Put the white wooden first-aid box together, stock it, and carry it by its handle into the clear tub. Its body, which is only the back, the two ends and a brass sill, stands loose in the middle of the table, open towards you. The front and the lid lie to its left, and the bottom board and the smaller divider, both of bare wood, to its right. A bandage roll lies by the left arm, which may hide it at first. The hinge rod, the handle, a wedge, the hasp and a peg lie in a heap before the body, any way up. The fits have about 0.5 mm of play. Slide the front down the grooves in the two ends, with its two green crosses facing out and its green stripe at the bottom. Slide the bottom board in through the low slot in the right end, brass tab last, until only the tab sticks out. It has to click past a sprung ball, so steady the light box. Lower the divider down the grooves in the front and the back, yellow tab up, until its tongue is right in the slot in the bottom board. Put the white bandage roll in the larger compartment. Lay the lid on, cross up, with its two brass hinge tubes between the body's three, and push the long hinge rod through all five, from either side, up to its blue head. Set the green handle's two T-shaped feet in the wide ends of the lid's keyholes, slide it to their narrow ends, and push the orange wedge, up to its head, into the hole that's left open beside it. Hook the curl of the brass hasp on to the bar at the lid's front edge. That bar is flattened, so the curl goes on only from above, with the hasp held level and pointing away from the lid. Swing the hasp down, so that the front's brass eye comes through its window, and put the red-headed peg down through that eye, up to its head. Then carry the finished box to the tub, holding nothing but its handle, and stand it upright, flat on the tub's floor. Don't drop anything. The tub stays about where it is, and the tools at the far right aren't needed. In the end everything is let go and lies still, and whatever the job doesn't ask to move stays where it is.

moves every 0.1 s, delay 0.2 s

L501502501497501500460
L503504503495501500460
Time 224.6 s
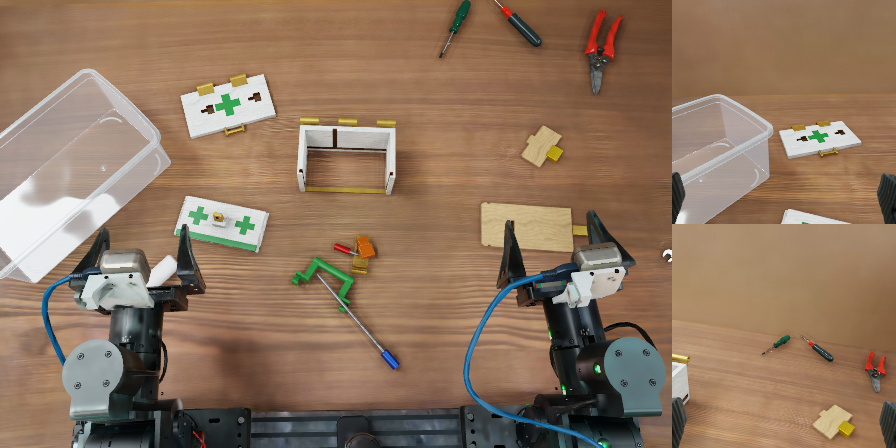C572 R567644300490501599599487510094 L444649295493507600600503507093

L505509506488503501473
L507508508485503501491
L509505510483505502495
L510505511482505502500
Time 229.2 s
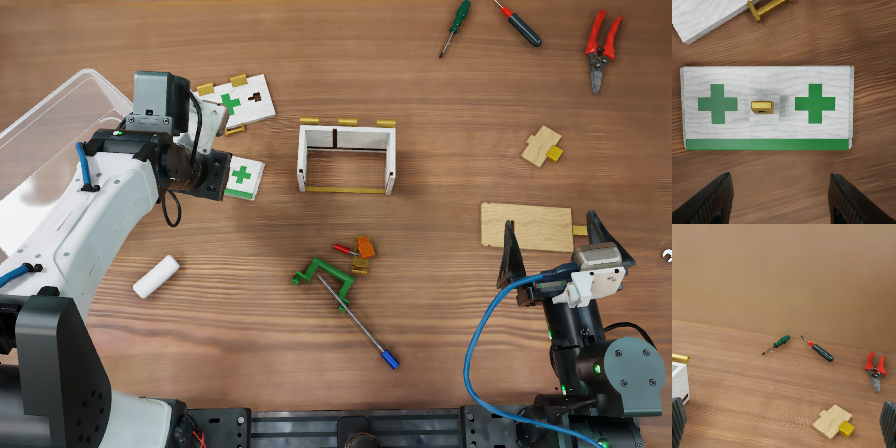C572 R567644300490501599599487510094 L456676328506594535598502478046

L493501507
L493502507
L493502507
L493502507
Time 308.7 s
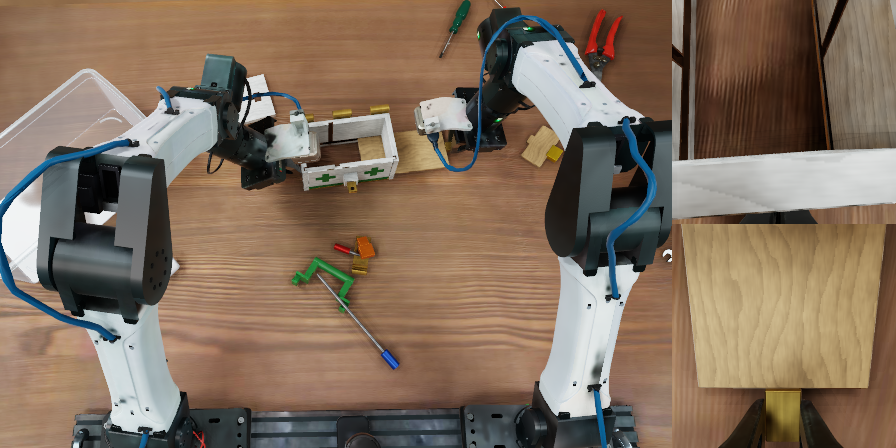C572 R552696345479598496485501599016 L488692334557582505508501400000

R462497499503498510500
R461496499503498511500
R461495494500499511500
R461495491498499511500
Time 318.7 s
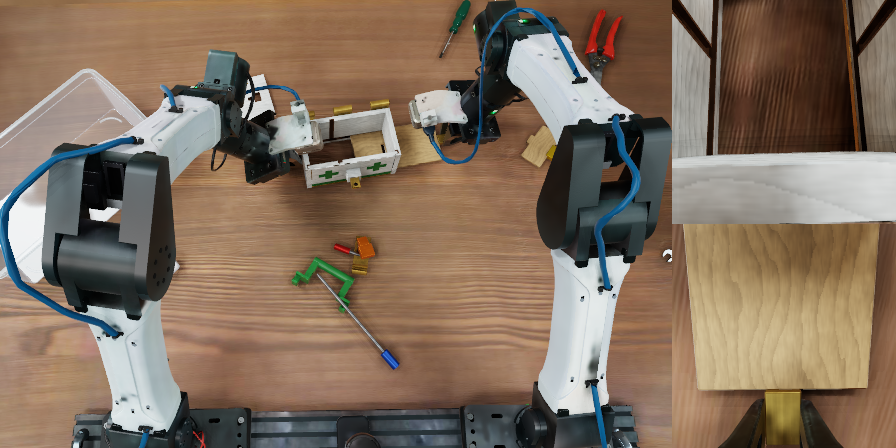C572 R548696349474596496481499598016 L489693338556582510517500401000

R477499496500500504500 L502499499
R476499498502500505500 L502499499
R473499499503500505500 L502499499
R473499498503500505500 L502499499
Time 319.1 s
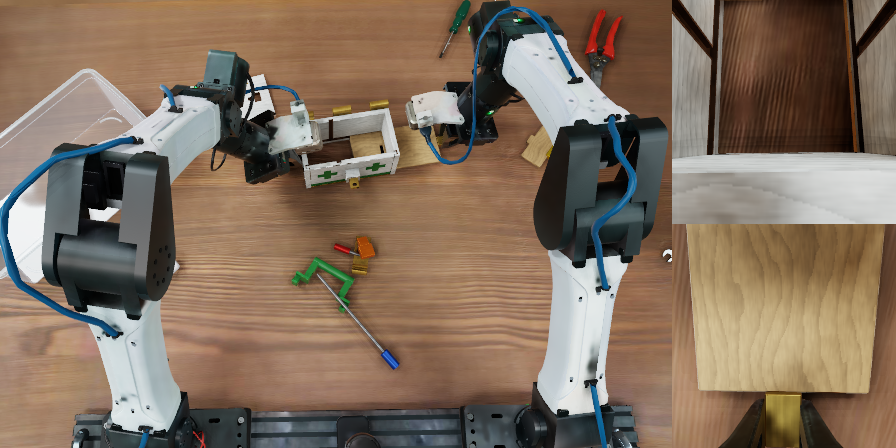C572 R548696348476597495482501598016 L488693338556582510517500401000

R473497493500500505500 L503499499
R472497489498500506500 L503499499
R472497488497500506500 L503499499
R471497488497499507500 L503499499
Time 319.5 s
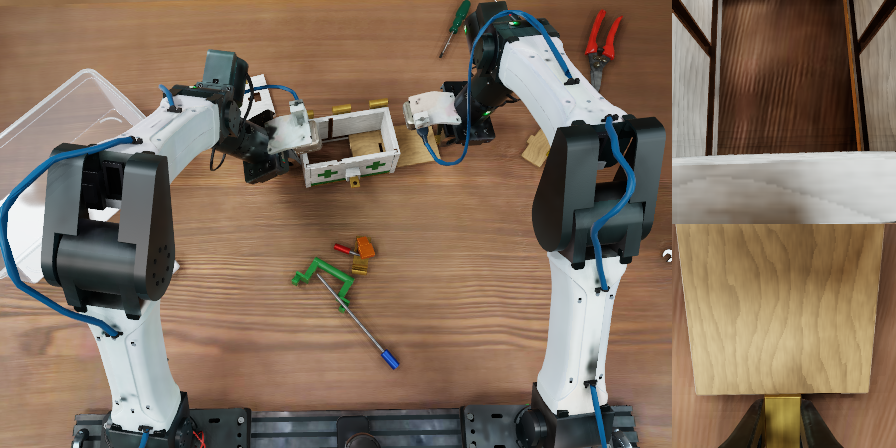C572 R547697348477597497482499598016 L488693338556582510517500401000

R470497488497499507500 L503499499
R470497488497499507500 L503499499
R470497488497499507500 L503499499
R470496488497499508500 L503499499
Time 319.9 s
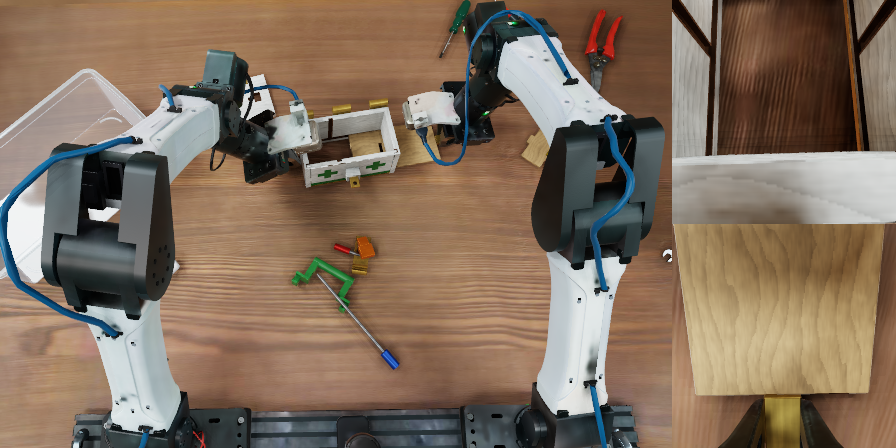C572 R547697348478597497482499598016 L488693338556582510517500401000

R470497488497499508500 L502499499
R470497489497499508500 L502499499
R470497488497499508500 L502499499
R471496489497499508500 L502499499
R470496488497499508500 L502499499
R470497489497499508500 L502499499
R470497489497499508500 L502499499
R470496489497499508500 L502499499
R470496489497499508500 L502499499
R470497489497499508500 L502499499
R500500500500500500500 L502499499
L502500499
L502499499
R498500500
R497500500
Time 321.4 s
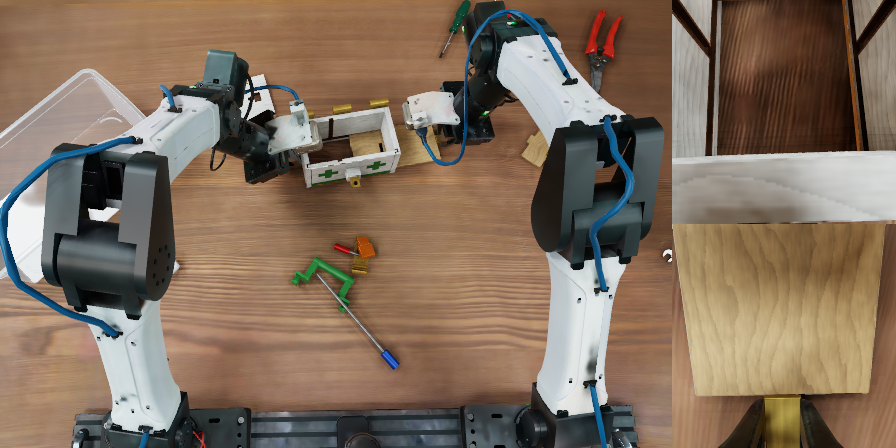C572 R548697349479598497482499598016 L488693338556582510517500401000

R500500500
R503499501
R503499501
R503498501
R503499501 L497501500
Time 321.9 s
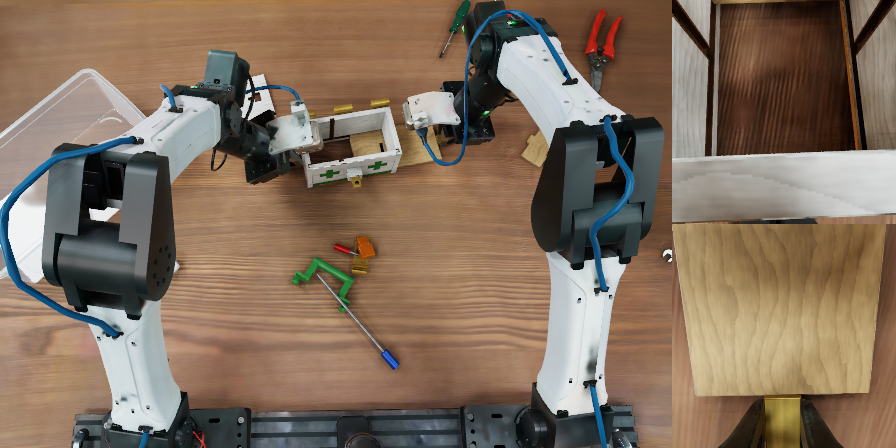C572 R548697349480598497482499598016 L489693338557582509516500401000

R503499501 L496501501
R502499500 L495501501
L495502501
L495502501
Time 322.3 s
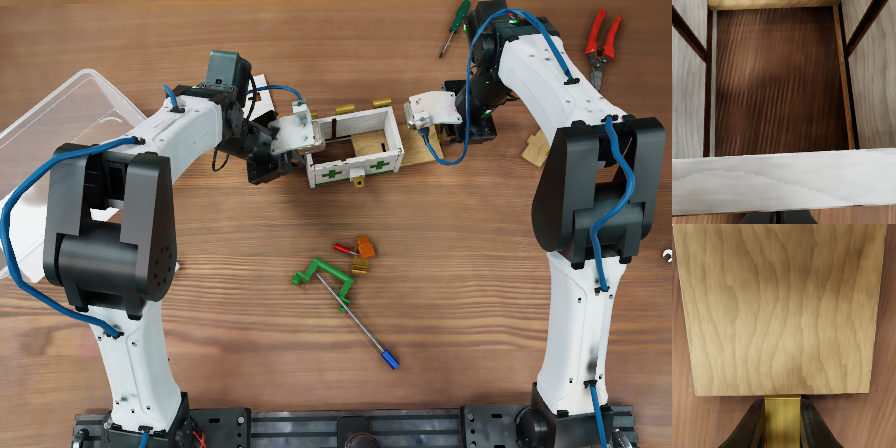C572 R548696349480598497481499598016 L490693338558581509516500401000

L495502501
L495502501
L495502501
L496502501
L496502501
L496502500
L496502500
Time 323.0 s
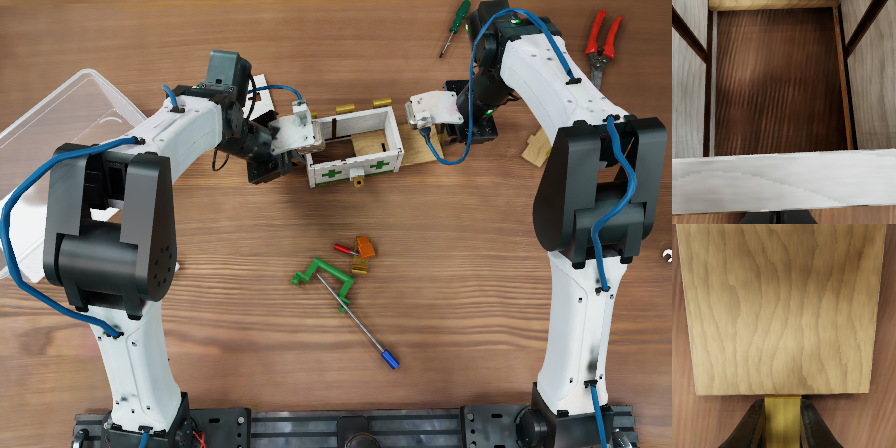C572 R549696349478598497481499598016 L490693338558581509516500401000

L496502500
L496502500
L496502500
L497501500
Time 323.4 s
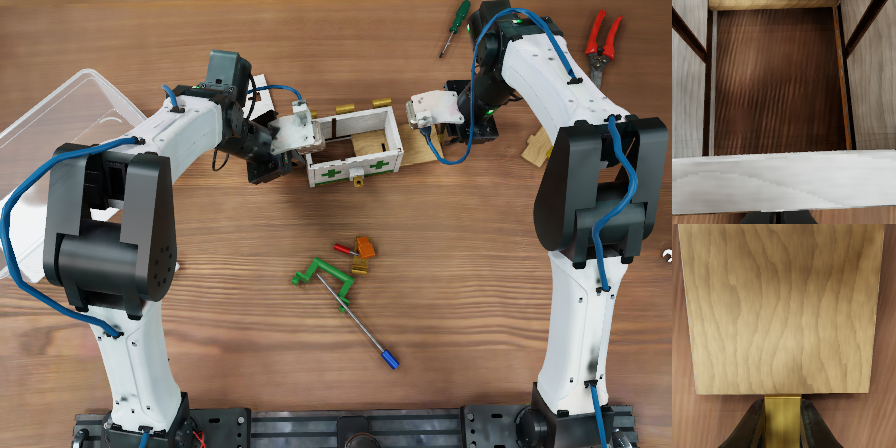C572 R548696349478597497481499598016 L490693338558581509516500401000

L498501500
hold
hold
hold
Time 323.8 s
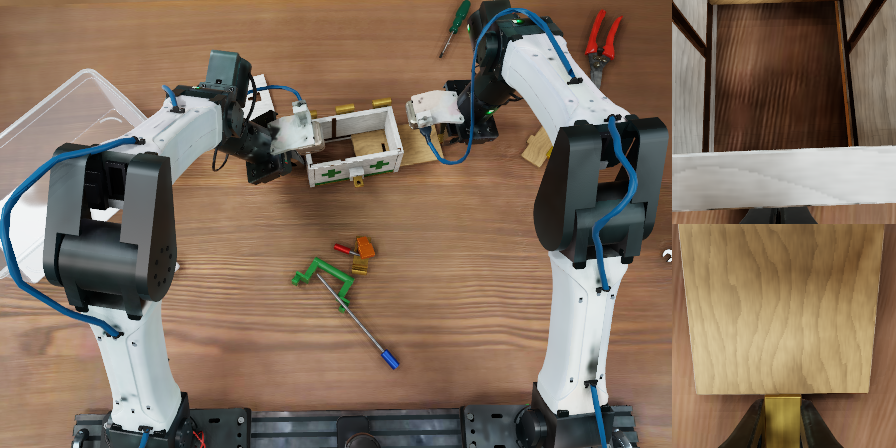C572 R548696349478597497481499598016 L489693338557582510516500401000

hold
R501501501500501501500
R501502501499500502500
R501503502499500504500
R501503502498499504500
R501503502499498505500
R500503502500498503500
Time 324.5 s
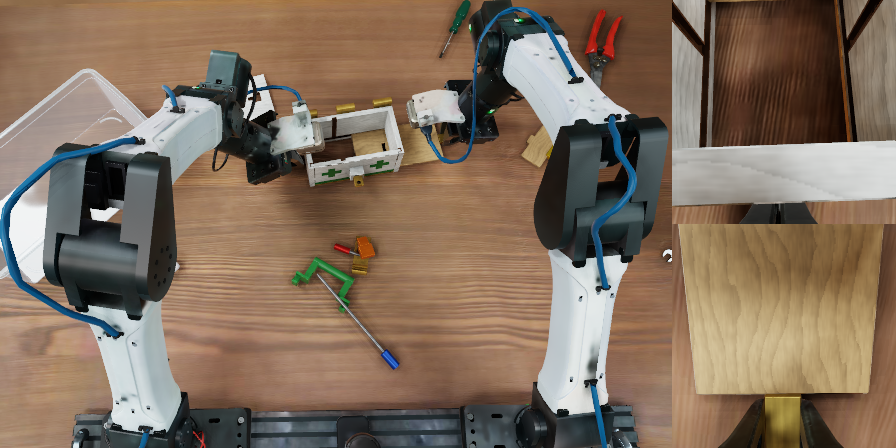C572 R549696349475597495482500598016 L489693338557582510516500401000

R500502501500498502500
R500502501
R500502501
R501502501
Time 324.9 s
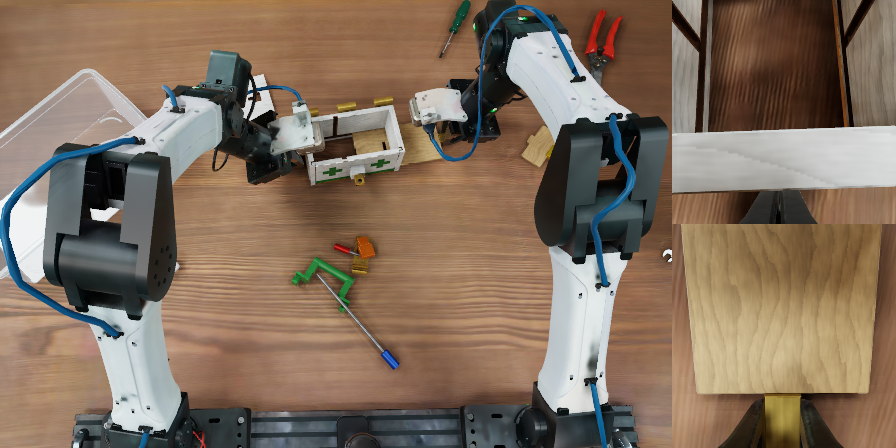C572 R549696349473596495482500598016 L489693338557582510516500401000

R501502501
R501502500
R502502500
R502502500
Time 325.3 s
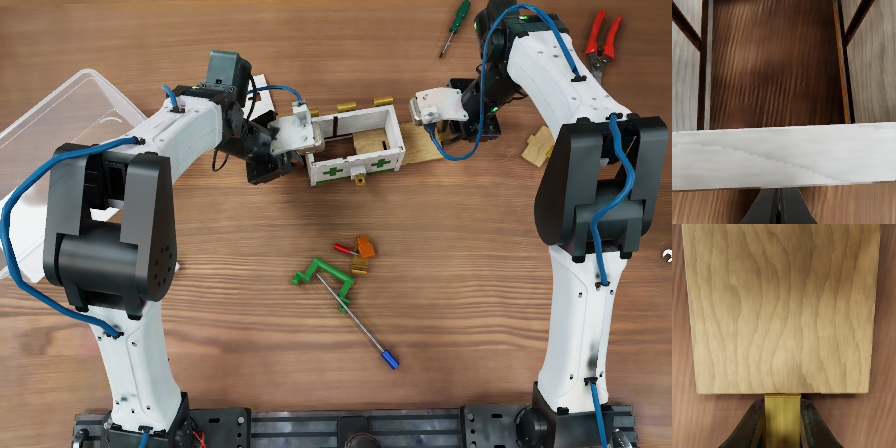C572 R549696349472596495481500598016 L489693338557582510516500401000

R502502500
R502502500
R502501500
R502499500500499499500
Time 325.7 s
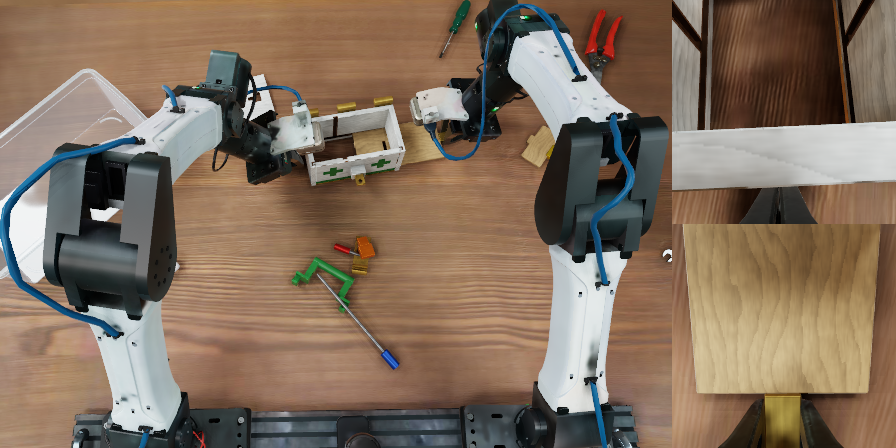C572 R549696350472596494480500598016 L489693338557582510516500401000

R502498501
R501498501
R501497500
R501497500
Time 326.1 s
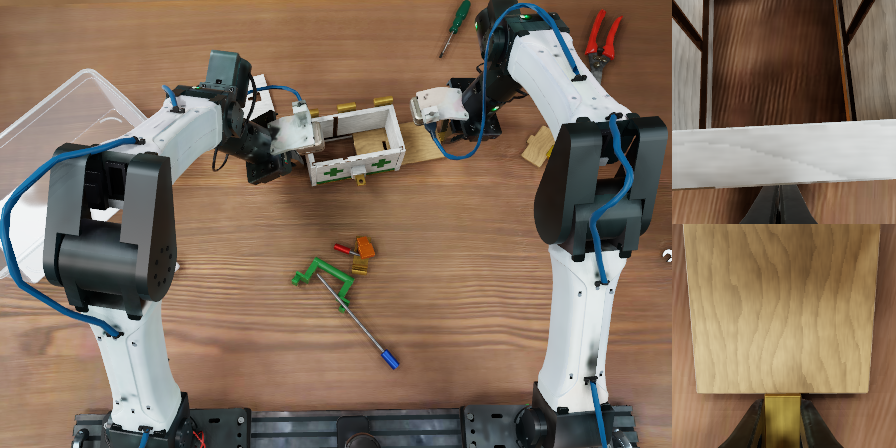C572 R549696350472596494480500598016 L489693338557582510516500401000

R501498500
R501497500
R501497500
R501497500
R501498500
R501498500
R501498500
R501498500
R501498500
R501498500
R500498500
hold
R499498496498499500500
R498498493495499499500
R495499498499499500500
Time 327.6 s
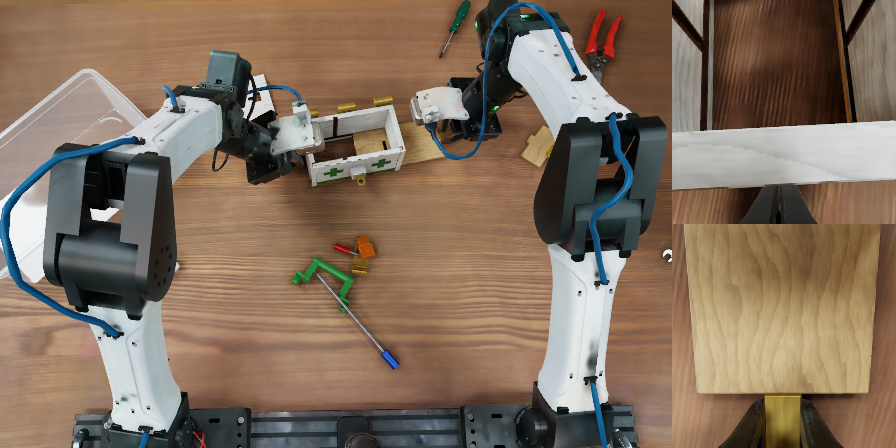C572 R549696349472596493480501598016 L489693338557582510516500401000

R491502505503498502500
R488503508505498503500
R485503510506498503500
R484503502502498502500
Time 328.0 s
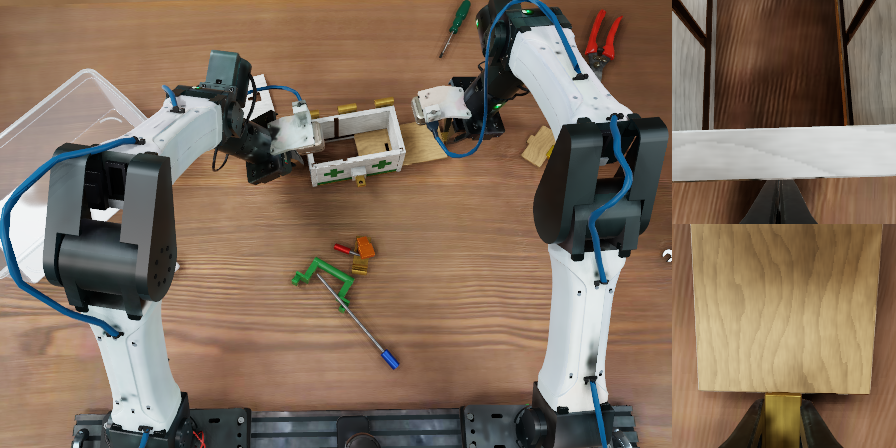C572 R550695350474596494479501598016 L489693338557582510516500401000

R484503493497498502500
R484503488494499501500
R482503486493499501500
R478503494497499502500
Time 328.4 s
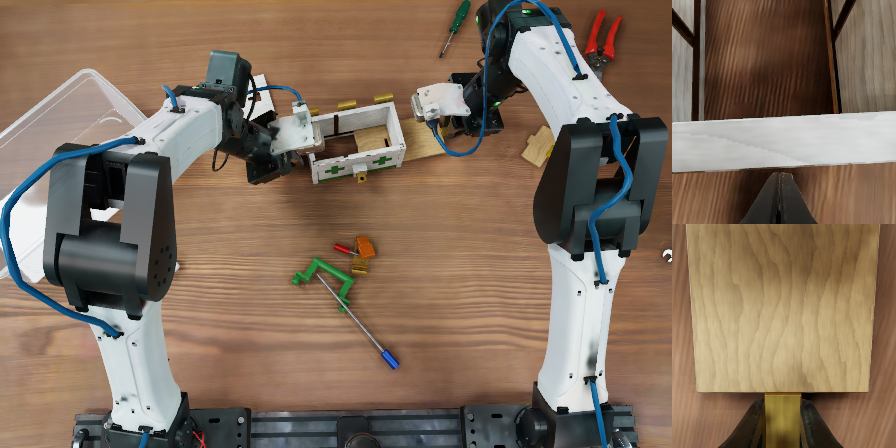C572 R550695350475597494479500598016 L489693338557582510516500401000

R475504500501498503500
R473504503504498504500
R473503503505498505500
R475503499503499505500
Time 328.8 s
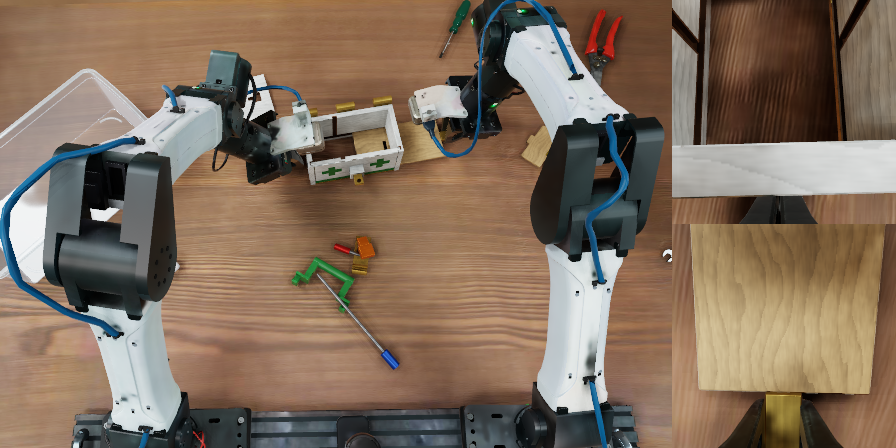C572 R548695351476597495479500598016 L489693338557582510516500401000

R477500494499499505500
R476498491497499505500
R475498489496499504500
R474498490497499504500
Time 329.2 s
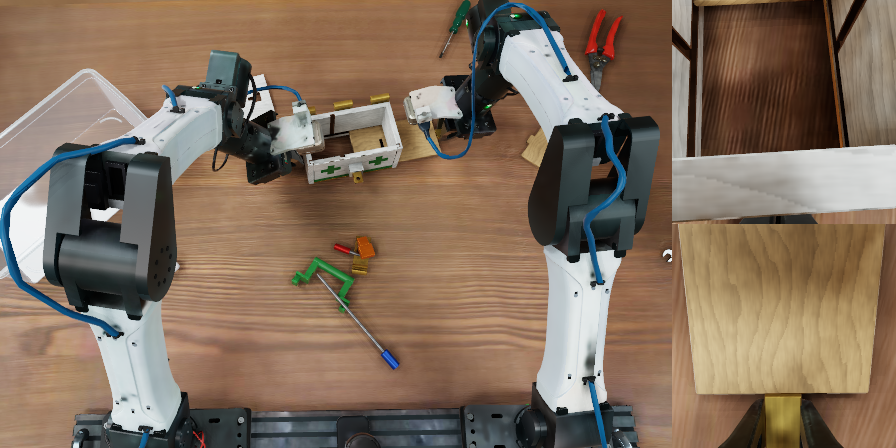C572 R548697351476597497479498598016 L489693338557582510516500401000

R474498492498499505500
R474498492498498505500
R474498492498498506500
R474498492498498506500
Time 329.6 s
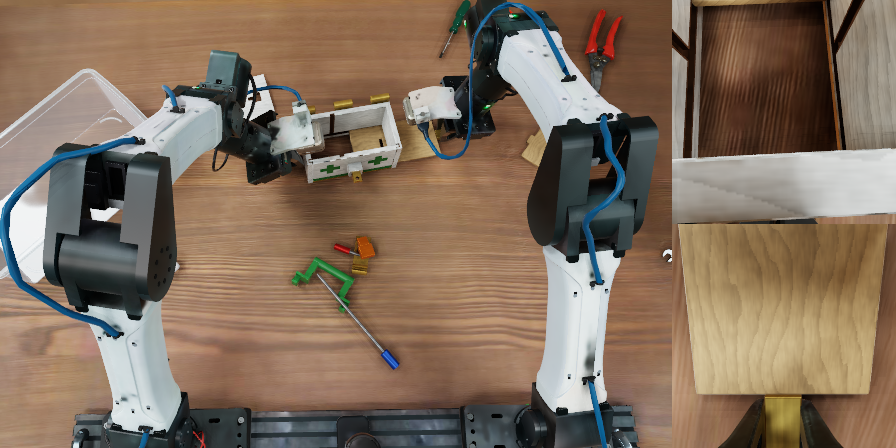C572 R547697351477597496480499598016 L489693338557582510516500401000

R474498492498498506500
R475498492498498506500
R476498492498498506500
R479498493498498506500 L502499500
R481498493498498506500 L504499499
R482498493498498507500 L504499499
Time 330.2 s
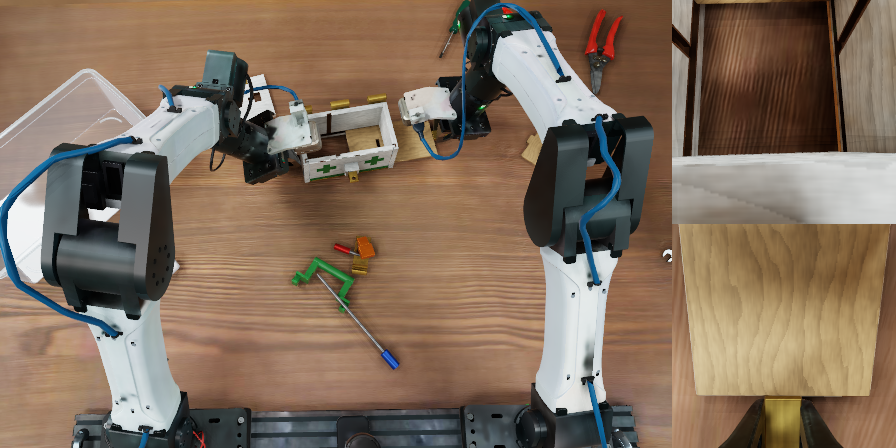C572 R546697351478597496480500598016 L488694338556582510517500401000

R481498493498498507500 L504499499
R481498493498498507500 L503499499
R482498494498498506500 L503499499
R482498494498498506500 L503499499
R482498494498498507500 L503499499
R482498494498498507500 L503499499
R482498494498498506500 L503499499
R482498494498498506500 L503499499
R485498495498498507500 L503499499
R487497496498498507500 L503499500
R489497497498498507500 L503499499
R490497498498499507500 L503499499
R492497499499499507500 L503499500
R494497501499499506500 L503498501
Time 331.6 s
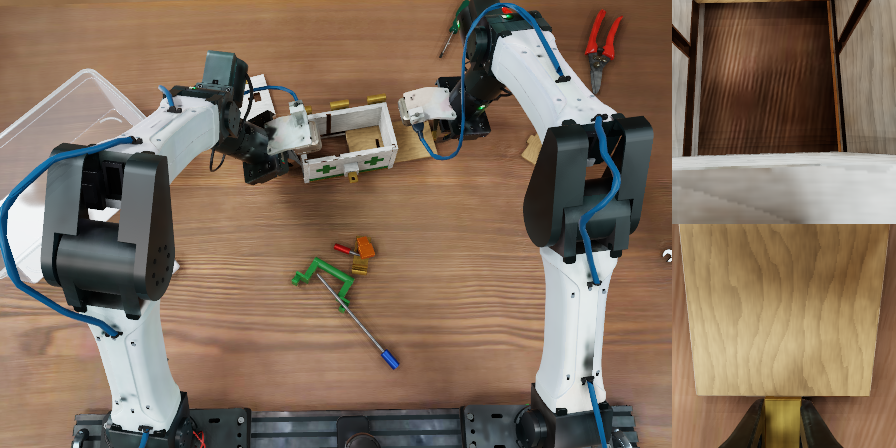C572 R546696350478597495480500598016 L488694338556582510517500401000

R495496502499499506500 L503498501
R498496504500499506500 L502498501
R506498508501499503500 L496499503
R512499510 L491500505
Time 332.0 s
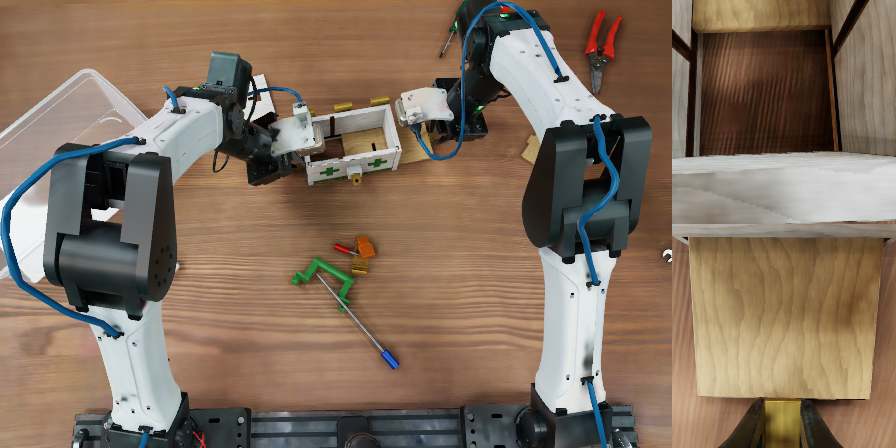C572 R542695348474596493479502598016 L491693337558581508515499401000

R514500511 L491501505501498502500
R516500512 L491501505501498502500
R516500511 L492501504
R515501510 L493501504
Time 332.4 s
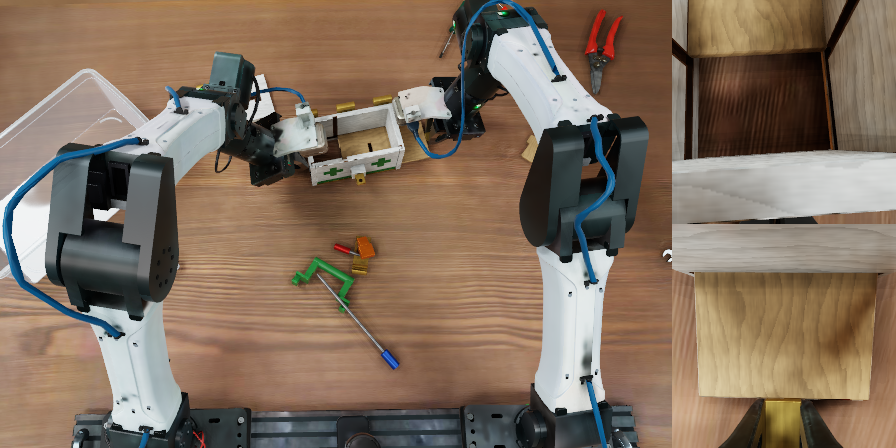C572 R542695349473596492478502598016 L491693337558581508515499401000

R515501510 L494501504
R515501510 L494501503
R516501510 L495501503
R516501509 L496500502
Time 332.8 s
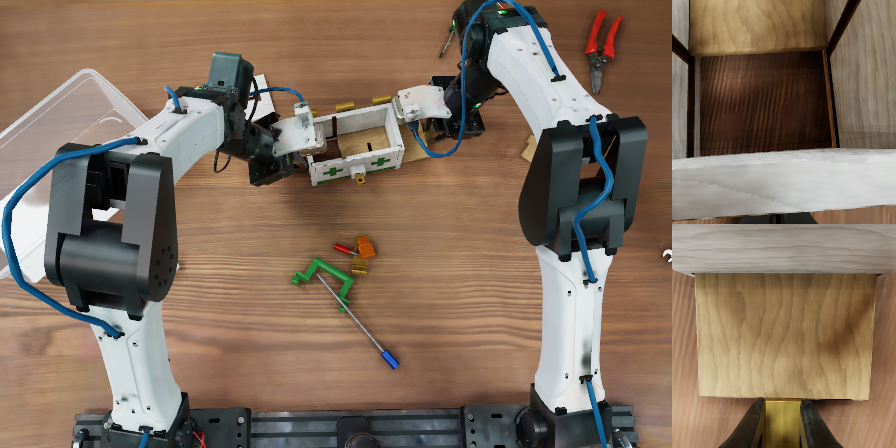C572 R542695349472596492478502597016 L490693337558581509515499401000

R516501508502502499500 L498500501
R515500507502502498500
R511500505502502498500
R507501503
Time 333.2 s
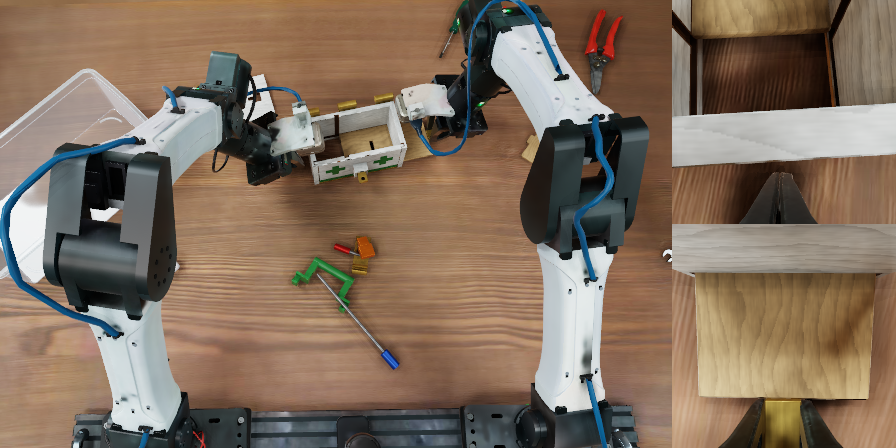C572 R544695350471595493478501598016 L489693338557582509516500401000

R503501501
R503501501
R503501500
R503501500
R503501500
R502501499
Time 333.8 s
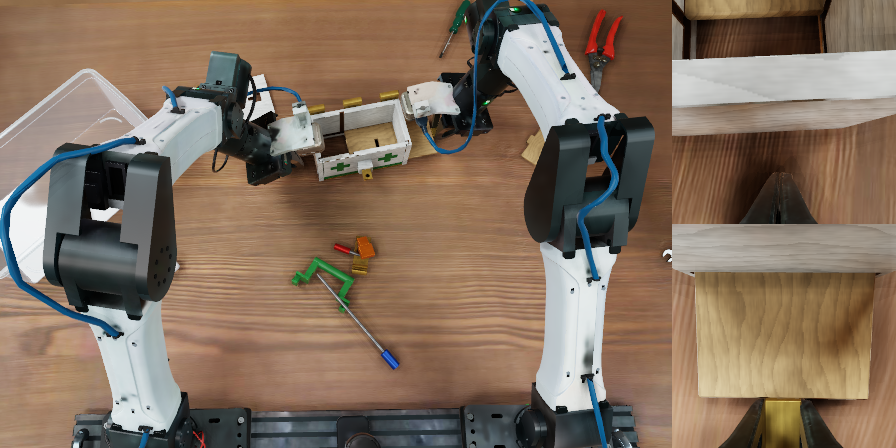C572 R545695351471596493479500598016 L489694338557582509516500401000

hold
hold
hold
hold
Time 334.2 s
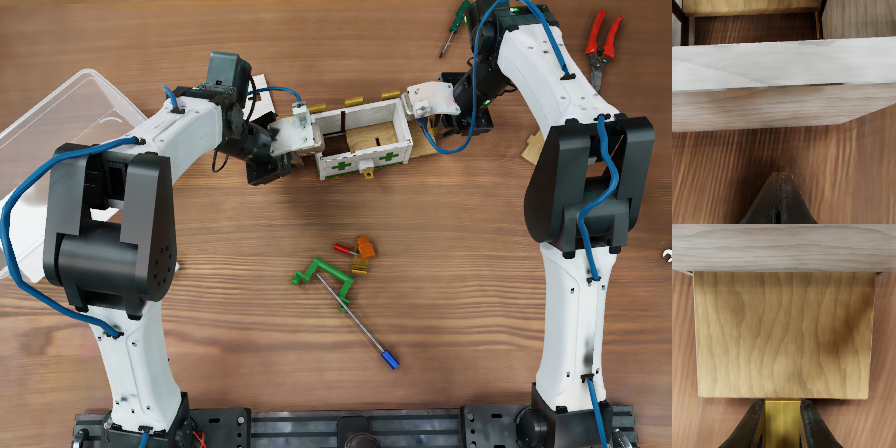C572 R545695351472596494479500598016 L489694338557582509516500401000

hold
R500498499
R500498499
R500498499
R497498499 L503499503
R494498499499499501500 L507498506501499500500
R491498498499499503500 L511498510501498500500
R487498499499500505500 L512499511500497500500
R483498499499500507500 L514501510499497500500
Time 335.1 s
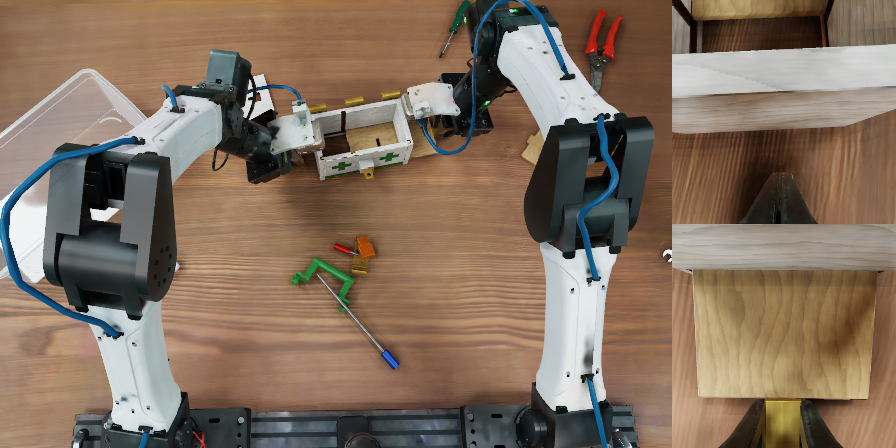C572 R545696351472596494479500598016 L490692340557581511517502401000

R479498498498500509500 L515505507497497500500
R476498497498500511500 L511509503496498501500
R473498497498500512500 L507513499496499501500
R471498496497500514500 L505516496495499501500
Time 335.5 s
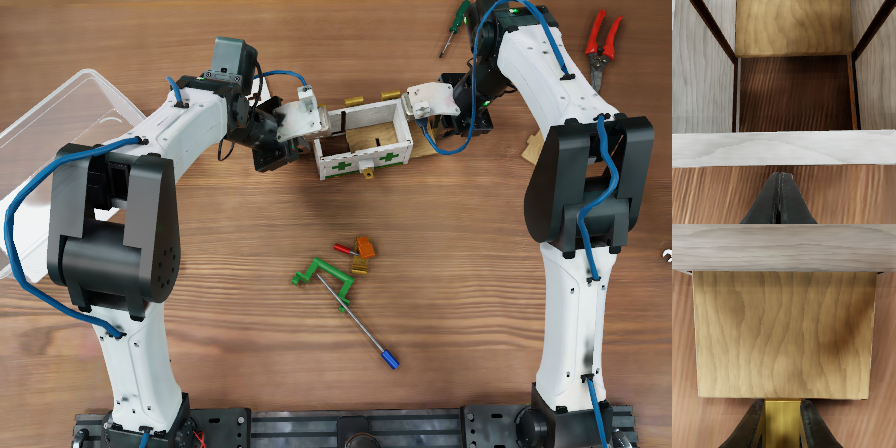C572 R545695351472596494479500598016 L493688344557580515520505402000

R469497497497500515500 L504517495495500501500
R468497497497499514500 L504517495495500501500
R466498497497499514500 L504517495495500501500
R466498497498499513500 L505515495496500501500
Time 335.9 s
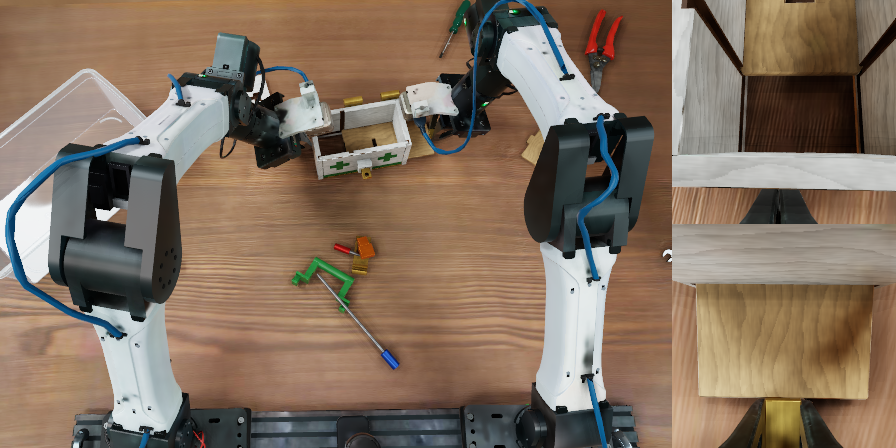C572 R543695350467594493480501598016 L493689344557581515521504402000

R465499496498499512500 L505509496
R466500495498499511500 L504503498
R465499494497499511500 L504501498
R464497494497499510500 L504501498
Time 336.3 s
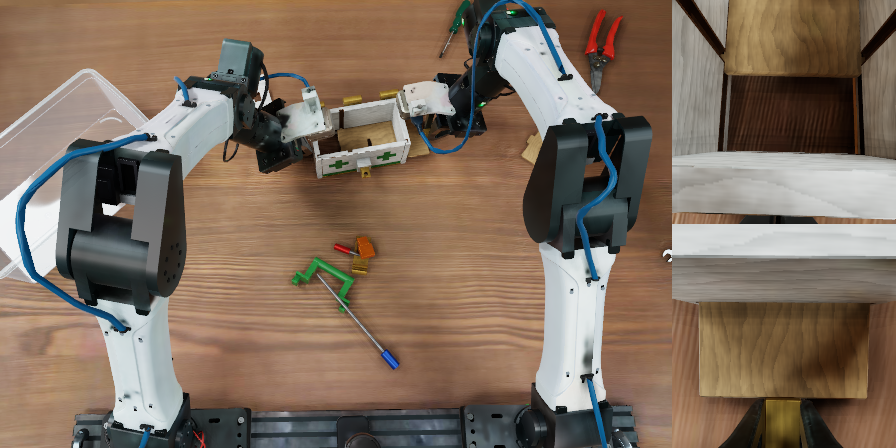C572 R541695350465593493480500598016 L493692343555582513521502402000

R468497495498499509500 L503500499
R471498496498499508500
R473498496498499508500
R475497497499499507500
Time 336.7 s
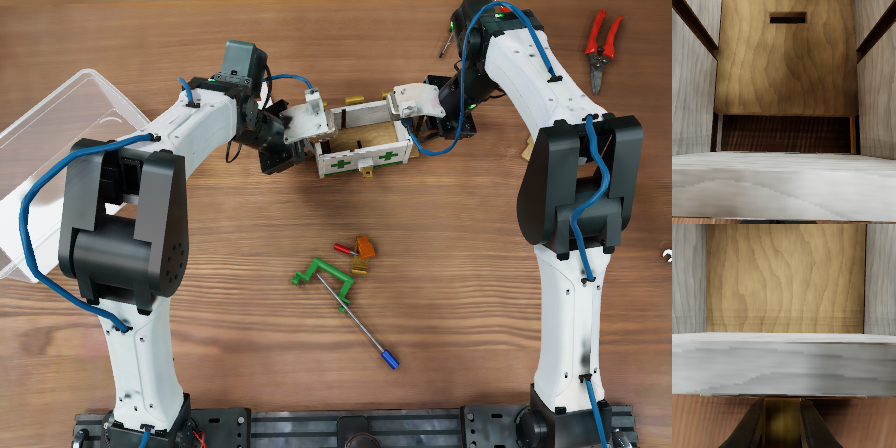C572 R536695349462592492480501598016 L494693343555582513521501402000

R476498497499499507500
R478498497499499507500
R480497497499499507500
R481497497499499507500
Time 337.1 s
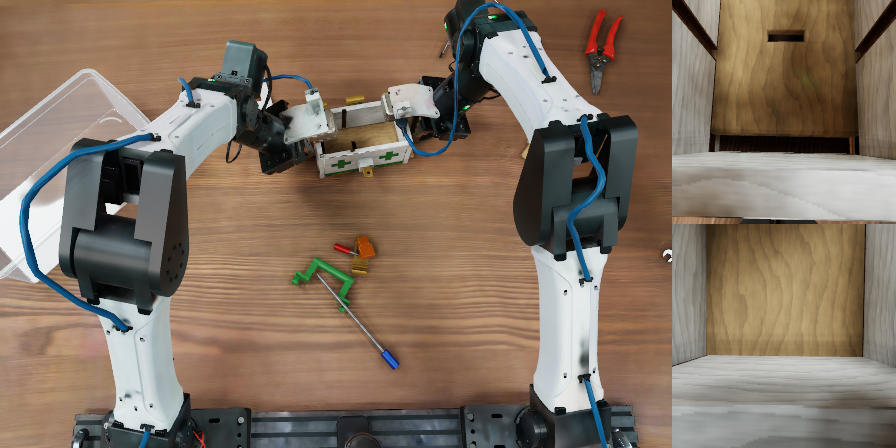C572 R535695349462592492480501598016 L494693343556582513521501402000

R481497497499499507500
R481497497499499507500
R482497497499499507500
R482497497499499506500
R483497497499499506500
R484497497499499505500
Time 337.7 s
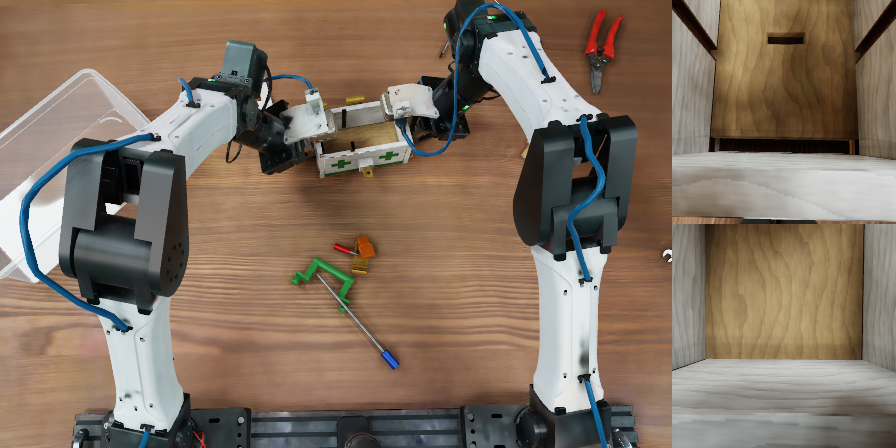C572 R534695349461592492481501598016 L494693343556582513521501402000

R493498498499499503500
R497498499 L502499499
R497498499 L502499499
R497498500 L502499499
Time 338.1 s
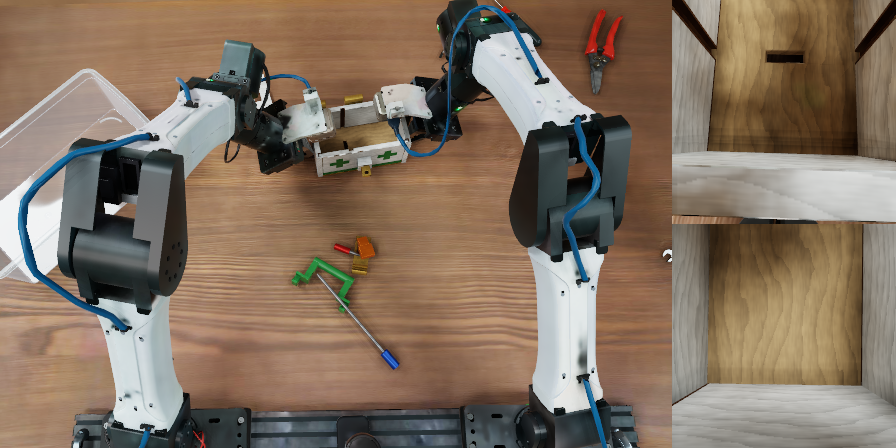C572 R531695349459591491480500598016 L493693343556582513521501402000

R497498500 L502499499
R497498501 L502499499
R497498501 L502499499
R497498501 L502499499
R497498501 L502499499
R497499501 L502499499
R497499500 L502500499
R497499500 L502499499
R498499500 L502499499
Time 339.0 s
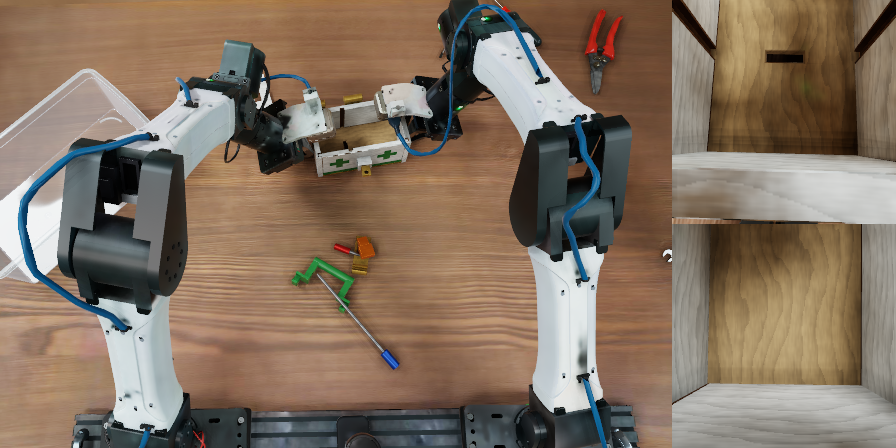C572 R531695349458590491480500598016 L493693343556582513521501402000

R498499500 L502500499
R498500499 L502500499
R498500499 L502499499
R498501499 L502500499
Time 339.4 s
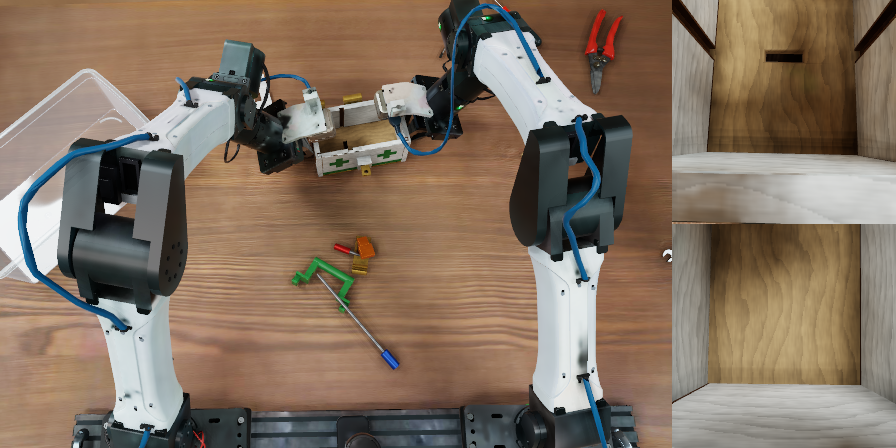C572 R531694349457590491480500598016 L493693343556582513521501402000

R498501495500500500506 L502500495500501500506
R498501490 L502500490
R498501483 L502500484
R498499478 L503499479
R499499480498500497500 L503496482
R500499481498500497500 L504496483
